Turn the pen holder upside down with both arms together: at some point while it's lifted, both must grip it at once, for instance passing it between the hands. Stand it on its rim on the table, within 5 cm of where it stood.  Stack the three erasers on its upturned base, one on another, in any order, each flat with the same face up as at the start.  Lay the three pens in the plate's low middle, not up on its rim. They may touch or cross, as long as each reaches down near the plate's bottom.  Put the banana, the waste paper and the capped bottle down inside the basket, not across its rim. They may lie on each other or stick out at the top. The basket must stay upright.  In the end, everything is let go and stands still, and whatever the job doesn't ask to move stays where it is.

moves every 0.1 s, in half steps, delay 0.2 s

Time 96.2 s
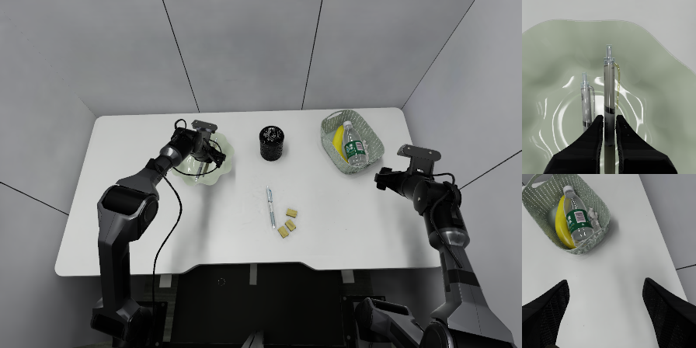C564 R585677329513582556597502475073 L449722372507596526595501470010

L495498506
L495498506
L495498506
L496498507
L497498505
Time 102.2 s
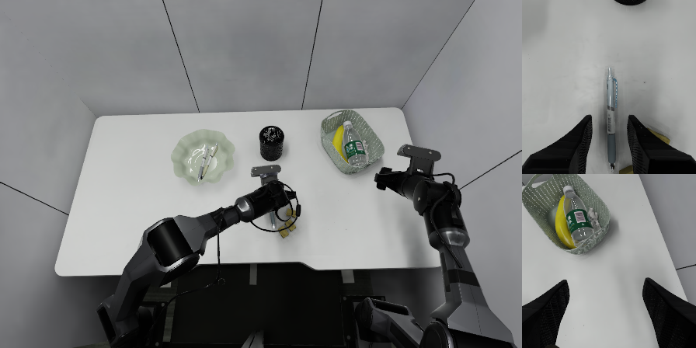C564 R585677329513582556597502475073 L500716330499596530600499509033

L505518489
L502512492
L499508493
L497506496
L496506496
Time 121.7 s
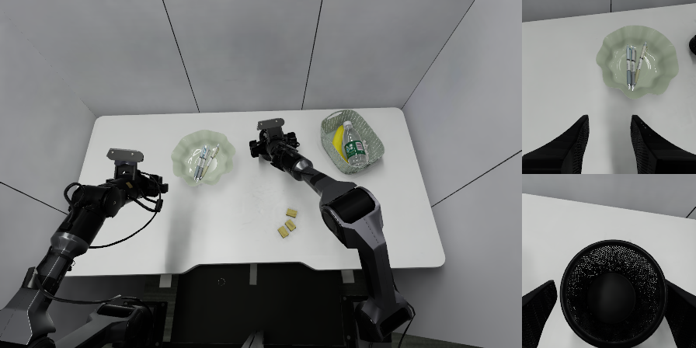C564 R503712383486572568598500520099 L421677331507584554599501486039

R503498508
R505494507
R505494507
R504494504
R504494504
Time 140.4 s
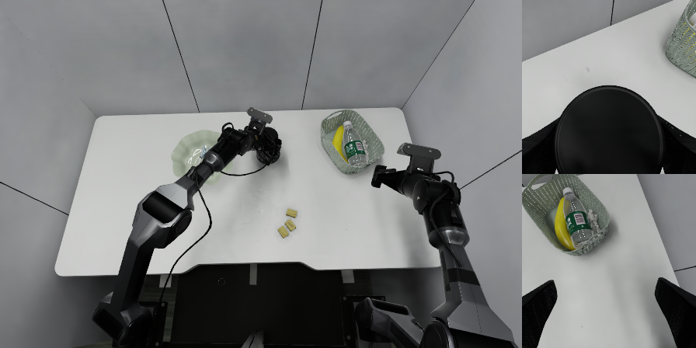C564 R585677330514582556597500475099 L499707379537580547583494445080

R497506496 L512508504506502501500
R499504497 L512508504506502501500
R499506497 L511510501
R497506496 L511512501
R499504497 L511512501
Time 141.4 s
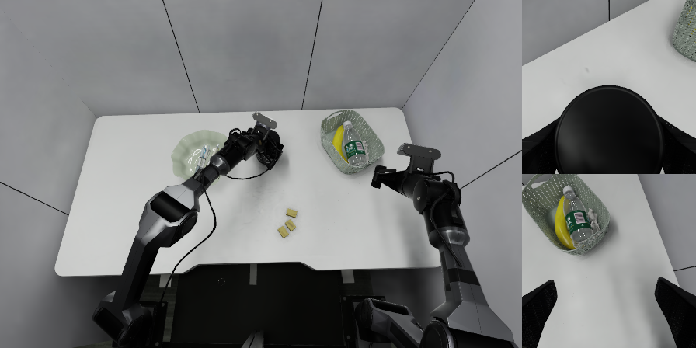C564 R585677330514582556597500475099 L500712381535579550582501442080

R499504497 L507504495
R497504496 L507504495
R497504496 L507504495
R499504497 L507504495
R499504497 L504504496
R499504497 L504504496
R499504497 L504504496
R499504497 L504504496
R499504497 L504504496
R499504497 L504504496
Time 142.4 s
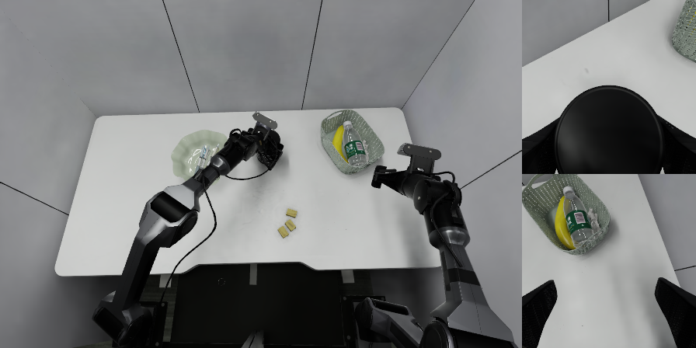C564 R585677330514582556597501475099 L501712381535579551581501442080

R499504497 L504504496
R498504499 L504502497
L502502496
hold
hold
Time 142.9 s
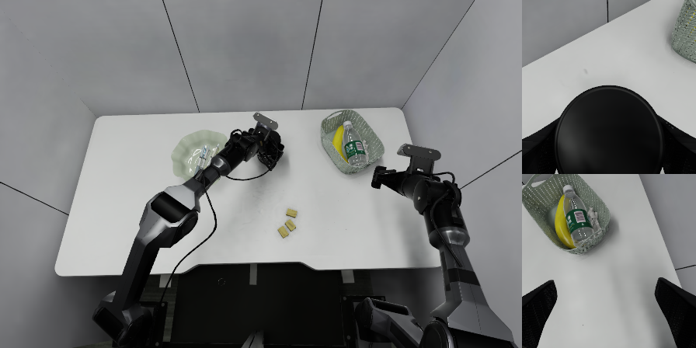C564 R585677330513582555597501475099 L501712380535578551581501442080

hold
L501504498
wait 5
L499502497500502500520
L499502497500502500520
L500502500500502500513
L500494504
L499492506
L499492506
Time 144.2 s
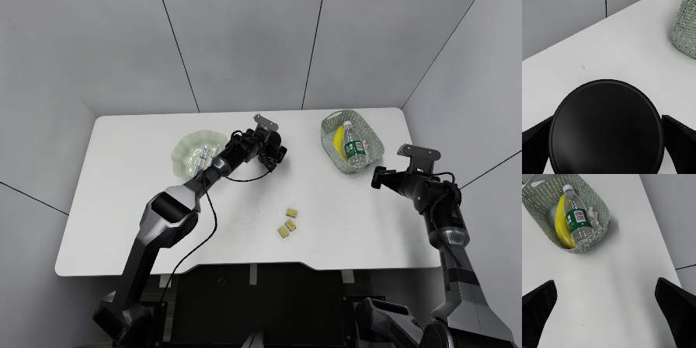C564 R585677330513582555597501475099 L501713379535579550581500442099

L499492506
L499492506
L499492506
L499492506
L499492506
L499492506
L499492506
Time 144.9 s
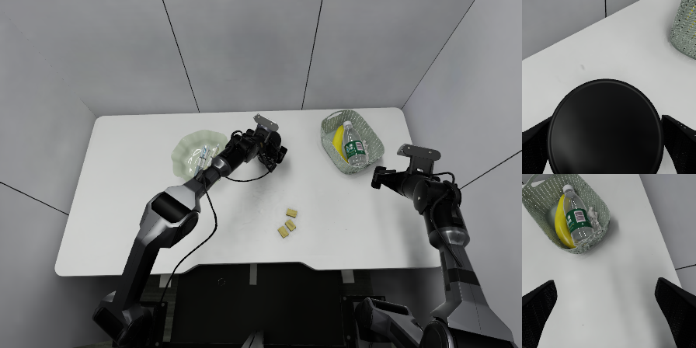C564 R585677330513582555597501475099 L501714379535579549581500442099

L497492505
L497494505
L498494504
L497494505
L497494505
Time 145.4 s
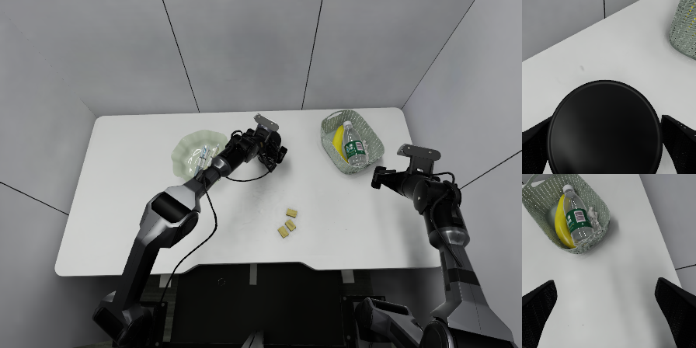C564 R585677330513582555597501475099 L502713379536579550581501441099

L497494505
L497496505
L498496504
L496496503
L496498503
L496498503
L496498503
L491472496
L486448488
L477414475
L470388465
L472384448496496503500
L478390433494494504500
L494434417491492504494
L511474407490492506494
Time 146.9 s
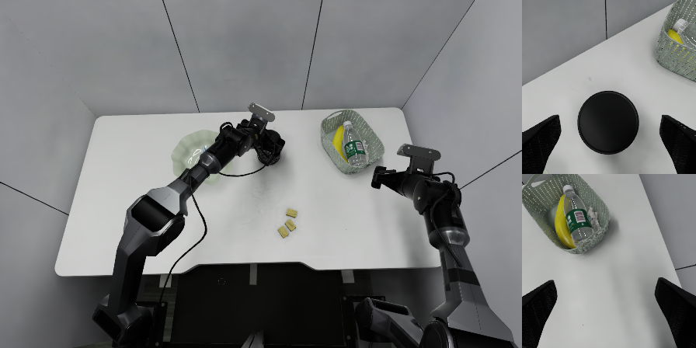C564 R585677330513582555597501475099 L498691374537577552582500442099

L519500407488490505488
L522520411490490506488
L522526415491488504488
L523530418494488504488
L527534424496488503488
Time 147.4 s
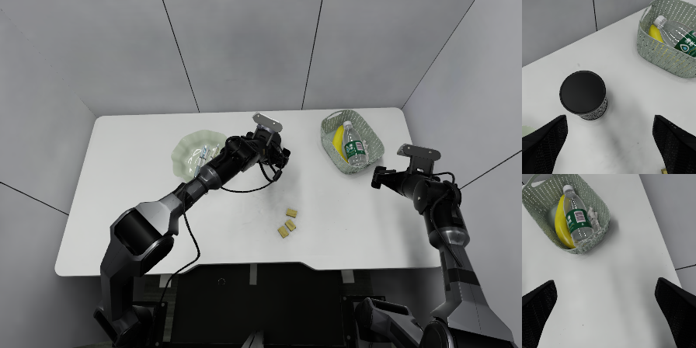C564 R585677330513582555597501475099 L502687358533580550584499446082

L530536426499488502488
L530536430500490500488
L529538432500490500488
L528544436500490500492
L527546437500488500500
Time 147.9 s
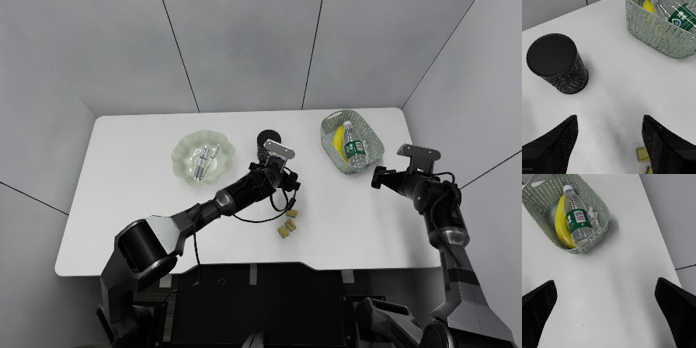C564 R585677330513582555597501475099 L508695342527583550588500452060

L525558441500488500500
L524568443499490502500
L520568450501490503500
L513552464501494503500
L508546475502494501500
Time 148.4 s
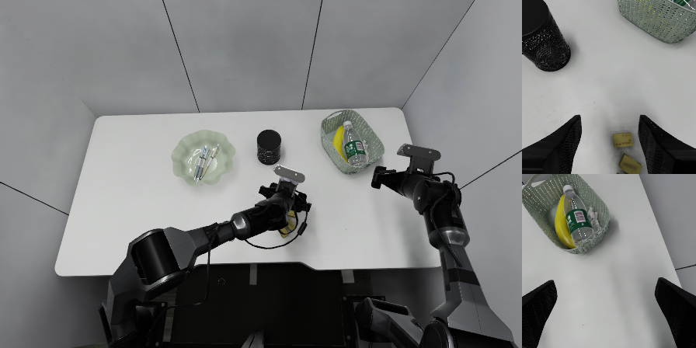C564 R585677330513582555597501475099 L515706329524582552591499459055

L502542483
L500542487
L500540487501496503500
L499536488
L499530488
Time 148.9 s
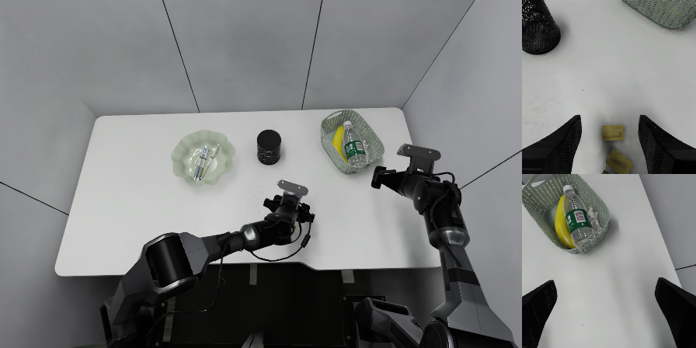C564 R585677330513582555597501475099 L517713326523582553592499462055

L498526490
L498526490
L498526490501498503500
L496524491
L495518493
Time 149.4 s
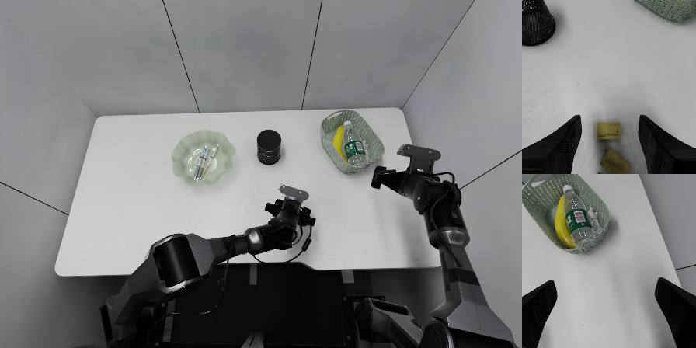C564 R585677330513582555597501475099 L518717324522581554593499463055

L494512495
L494510495
L494510495
L494510495
L494510495
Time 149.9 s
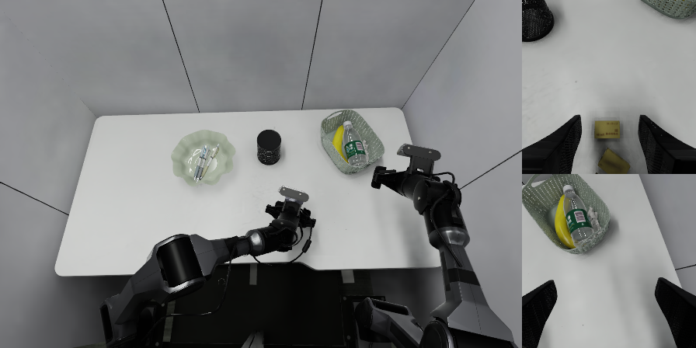C564 R585677330513582555597501475099 L518719324522581554593498464055

L494510495
L494510495
L493508496
L494504499
L496502500
hold
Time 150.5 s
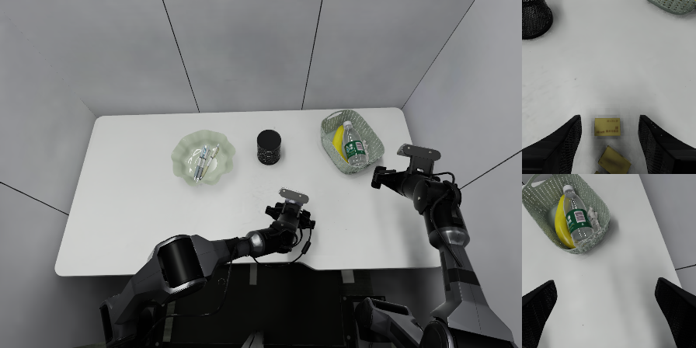C564 R585677330513582555597501475099 L518720323522581554593499463055

hold
L497514501
L497524501501498503500
L497530501
L499526502
L500520500
L502516501501498498500
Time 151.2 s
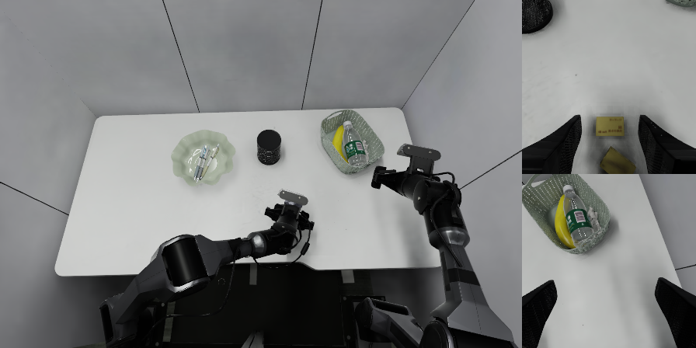C564 R585677330513582555597501475099 L517723323520582554593501464055

L502516501
L500514500
L500514500
L500514500
L500510500
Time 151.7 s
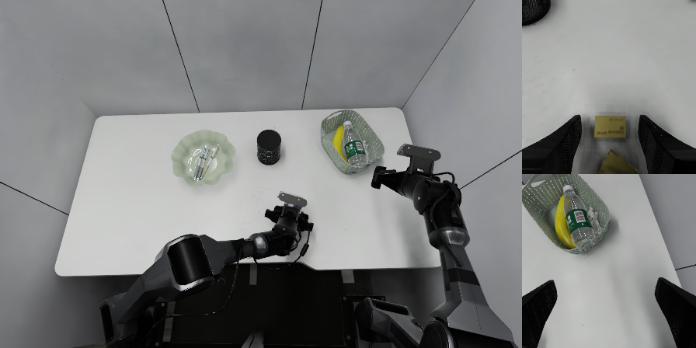C564 R585677330513582555597501475099 L517727323520581555594501465055

L500504500
hold
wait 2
L500500500500500500495
L500500500500500500495
L500500500500500500492
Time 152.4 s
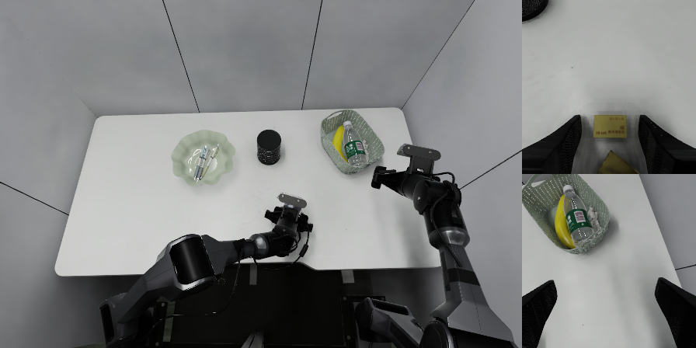C564 R585677330513582555597501475099 L517728323520581555594501465054

L500500500500500500492
L500500500500500500492
L500500500500500500492
L500500500500500500492
L500500500500500500492
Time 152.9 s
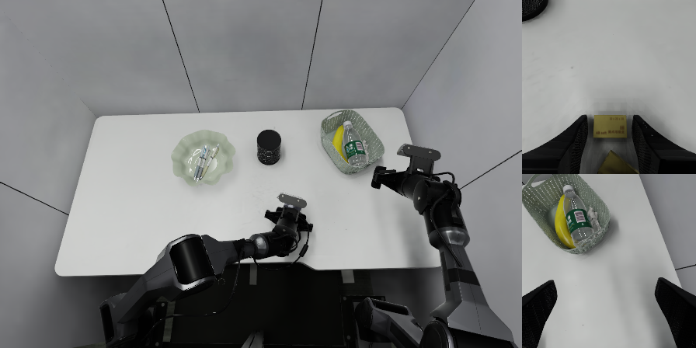C564 R585677330513582555597501475099 L517728323520581555594501465039

L500500500500500500492
L500500500500500500492
L500500500500500500492
L500500500500500500495
L502500501500500500495
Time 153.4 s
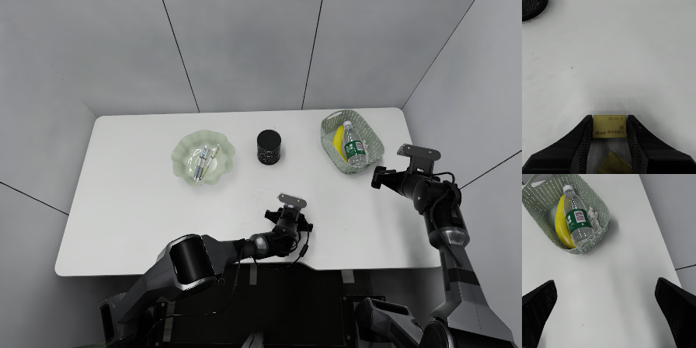C564 R585677330513582555597501475099 L517728323520581555594501465032

L499476506500500500506
L497450510
L488422537497504501500
L482398567
L473390594500504500500
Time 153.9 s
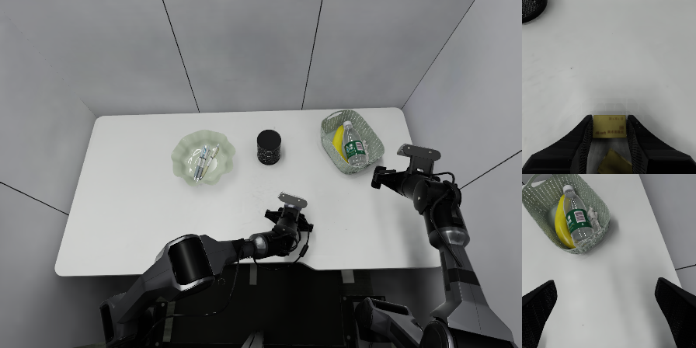C564 R585677330513582555597501475099 L517726323521582554593501463032

L464394605502502501500
L460404607502504501500
L461408606502506501500
L463412607502506501500
L464414609503506499500
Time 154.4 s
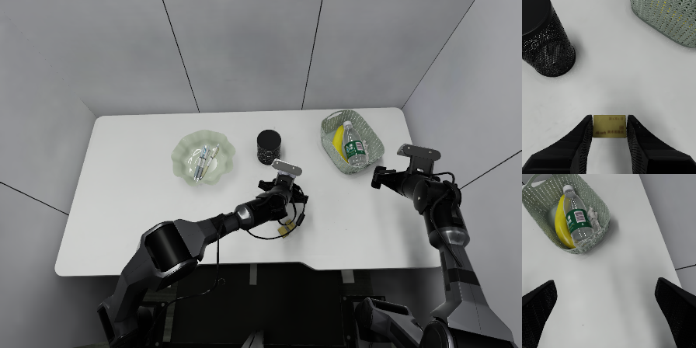C564 R585677330513582555597501475099 L512709341522582552592500461032

L466428599503506499500
L469448590500506500500
L471462577499506502500
L472474573
L475482568502504501500
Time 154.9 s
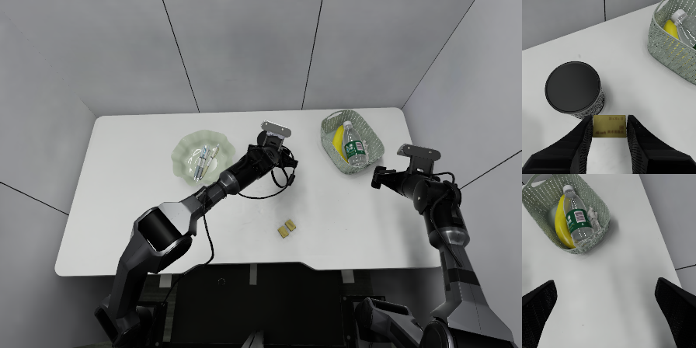C564 R585677330513582555597501475099 L506695362525581553590500457032

L477488560
L482490549
L486490538501504498500
L489496526
L493502519
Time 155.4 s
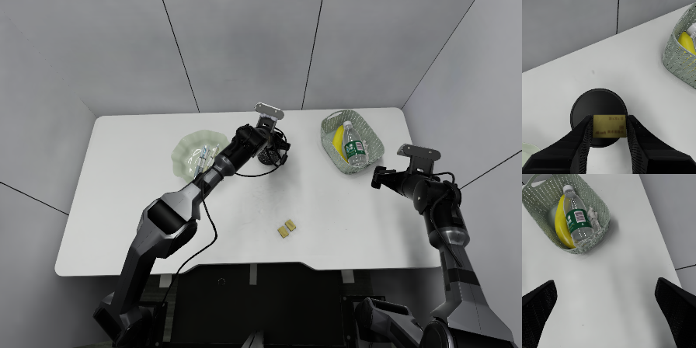C564 R585677330513582555597501475099 L502694375525581552589502455032

L495506515
L497504514
L498502517
L500500518504500496500
L500498518504500496500
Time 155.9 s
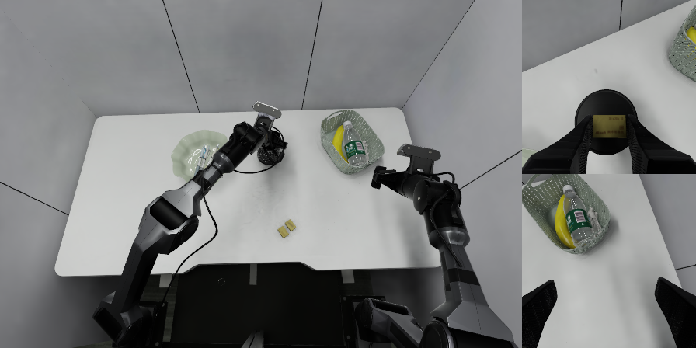C564 R585677330513582555597501475099 L500697376525582551589502454032

L502492514504500496500
L501488512504500496500
L501484512504500496500
L501482512504500496500
L499482511504500496500
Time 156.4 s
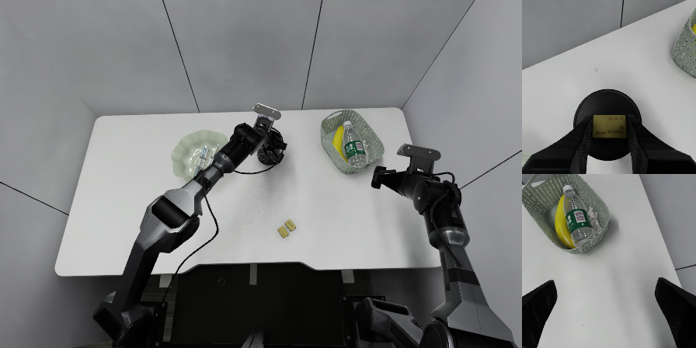C564 R585677330513582555597501475099 L500699377525582551589502454032

L501482512504500496500
L501482512504500496500
L499482511504500496500
L500482509504500496500
L500484509504500496500
L500484509
L500484509
L498484508
L498486508
L498486508
L498484508
L498484508
L498486508
L498486508
L498486508
L500490509
L499496511
L498498508
L499502506
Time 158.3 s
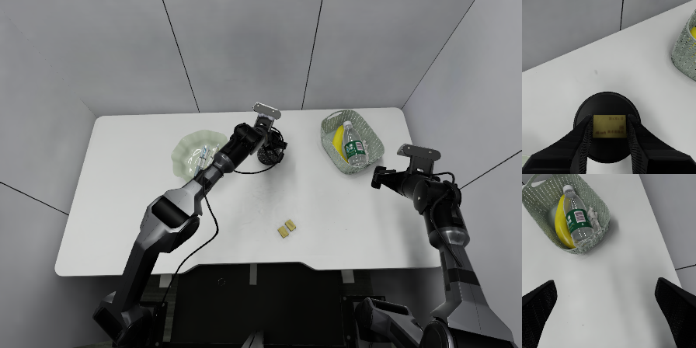C564 R585677330513582555597501475099 L501699378525582552589501454032

L499506506
L500502504
L498500504
L498500504
L497498505
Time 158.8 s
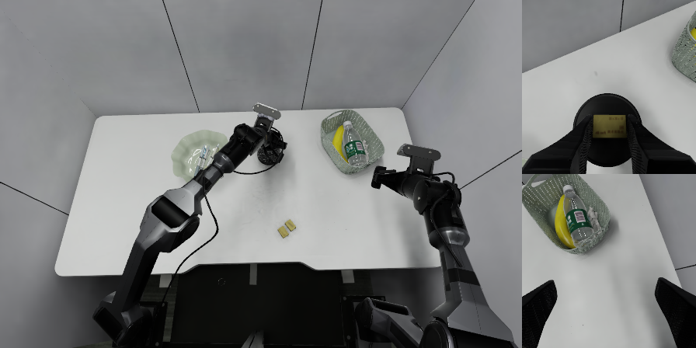C564 R585677330513582555597501475099 L501700378526581552589501454032

L497496505
L497496505
L497496505
L500496504
L498496504
L498496504
L500496504
L500496504
L501496503
L499500502
L499504502
L499506502
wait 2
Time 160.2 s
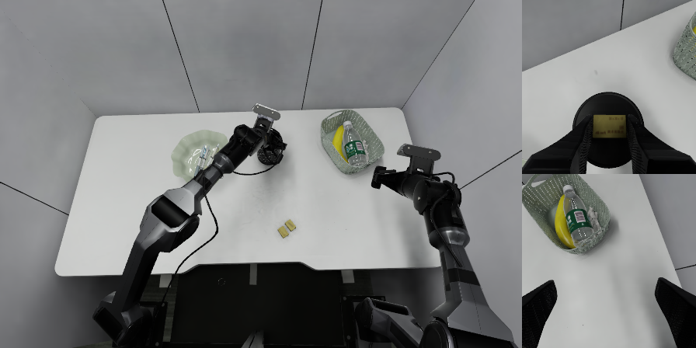C564 R585677330513582555597501475099 L500701378526581552589501454032

L498496504
L499496502
hold
hold
L499496502
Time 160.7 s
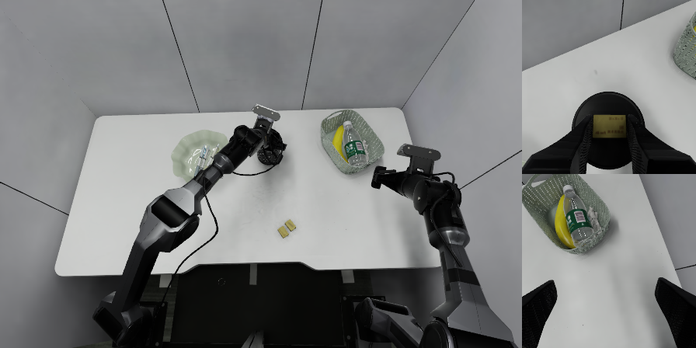C564 R585677330513582555597501475099 L500702378526581552589501454032

L499496502
L499496502500500500520
L499496502500500500520
L500496500500500500512
hold
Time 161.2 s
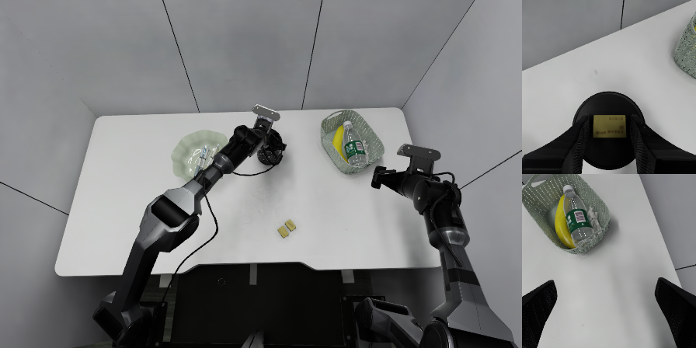C564 R585677330513582555597501475099 L500702378526581552589501454050

L500496500
L500496500
hold
L500496500
L500496500
hold
L500496500
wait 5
L500472496502502496500
L503446490503504495500
L509440464504512491500
L513450437504518491500
L520466425504522491500
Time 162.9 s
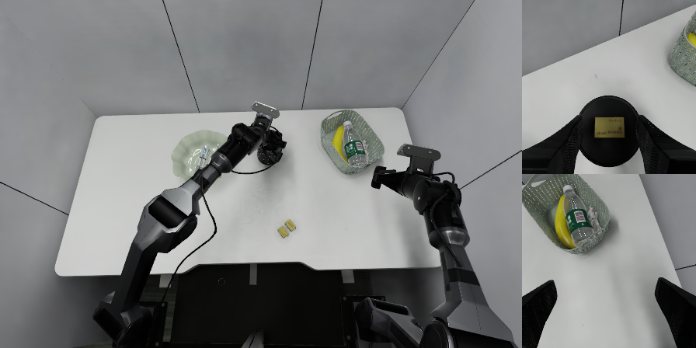C564 R585677330513582555597501475099 L500696378528580553588500453051

L531486415504524491500
L536500410503524490500
L535508408503524490500
L535514408503522490500
L532518409504520491500
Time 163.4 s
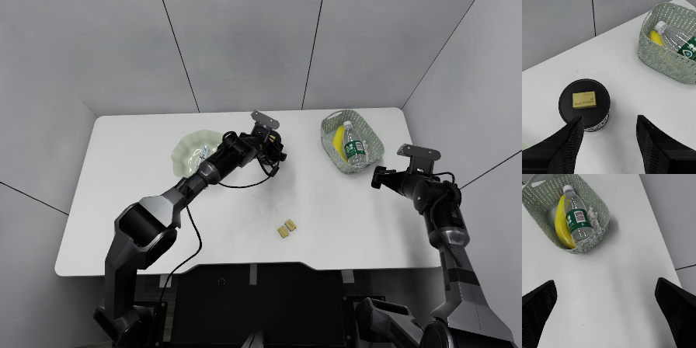C564 R585677330513582555597501475099 L503691363540577550581496442051

L531522410505520489500
L530526412506520492500
L529530414506518492500
L528532413506518492500
L527536415508516493500
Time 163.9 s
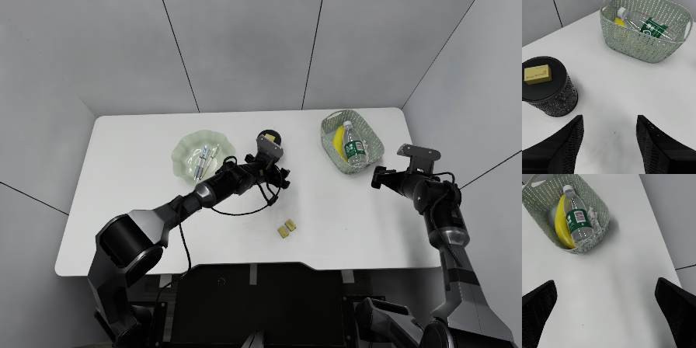C564 R585677330513582555597501475099 L508695346550574545572493431051

L526538417509516496500
L525540419509514496500
L523546422508514497500
L520550425510514498500
L518550433509512500500
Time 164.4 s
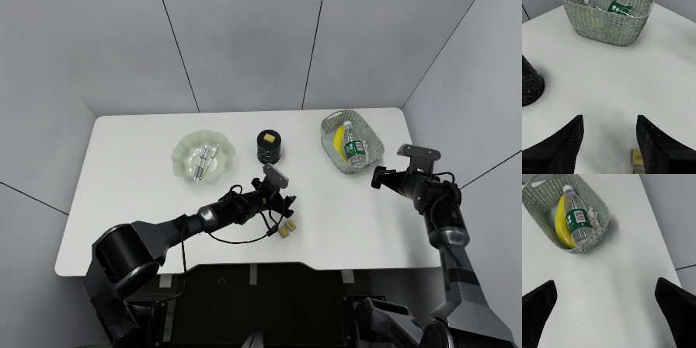C564 R585677330513582555597501475099 L512702330557571542564493424051

L512542450506510501500
L507546463504506504500
L505548471503504504500
L504550475504504506500
L501548476502504505500
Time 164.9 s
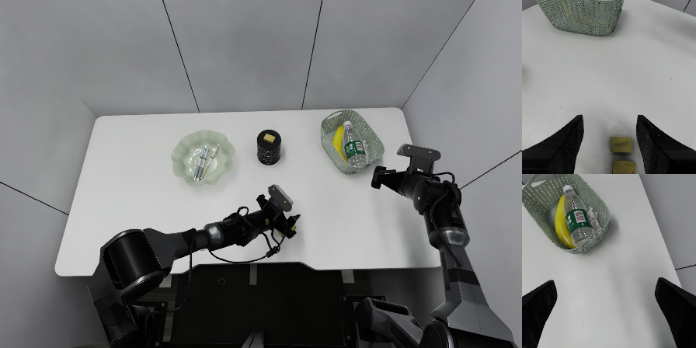C564 R585677330513582555597501475099 L515709320560568541559497419051

L499540479502504505500
L500534482
L500532482
L500532482503502504500
L498532481
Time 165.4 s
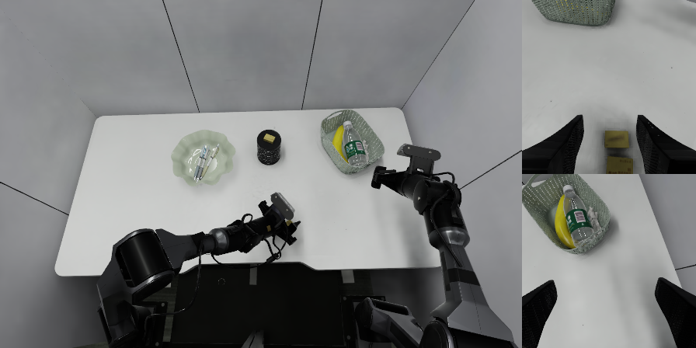C564 R585677330513582555597501475099 L516715317560569541557499418051

L497530483
L497526487
L496520489
L496516489
L496514489
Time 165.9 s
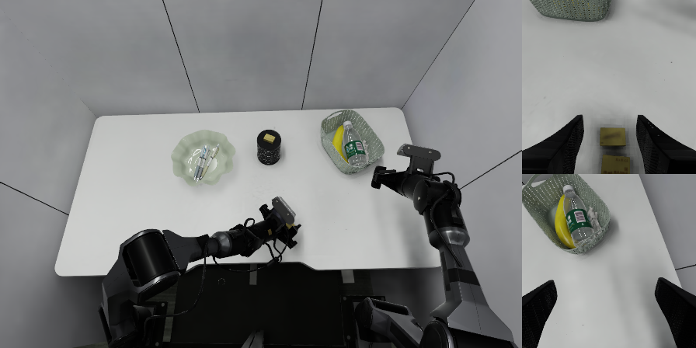C564 R585677330513582555597501475099 L517718316559569541557500418051

L496516491
L496514491
L496514491
L496516491
L496516491
L496516491
L496516491
L496514491
L496512491
L499508493
L500504496
L499504497
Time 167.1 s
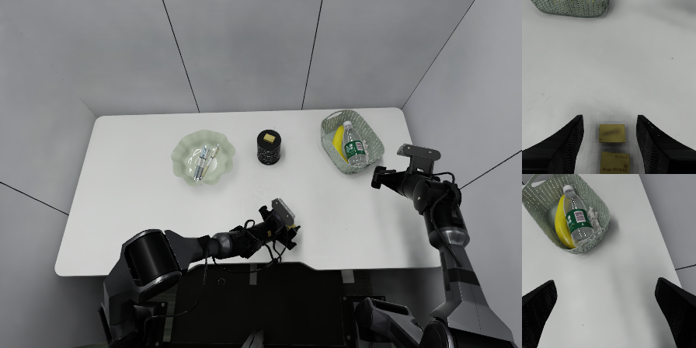C564 R585677330513582555597501475099 L516719315559569541557500418051

L499504497
L499504497
L499504497
L499504497
L499504497
L499504497
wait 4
L501514498
L501526498
L501530498
L501524498
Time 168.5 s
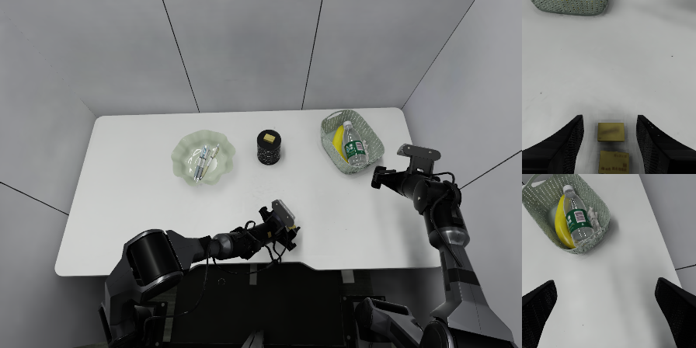C564 R585677330513582555597501475099 L516721315559569541557501418051

L501518498
L503516499
L503516499
L503514499
L503512499
